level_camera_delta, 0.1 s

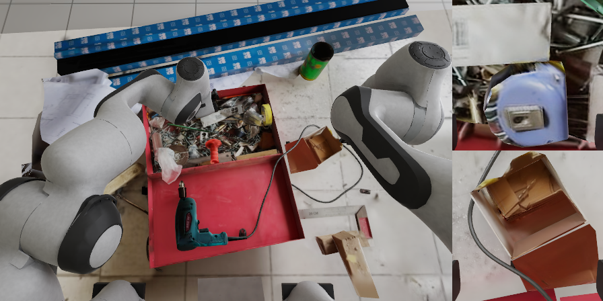R 347 675 265, 0 100 -1, -3 -1 -100, 85. L -99 850 417, -3 99 17, -94 3 -34, 85. Camera 927, 0 96 27, 100 0 0

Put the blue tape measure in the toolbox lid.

R500500500500500500500 L500513502500499499500
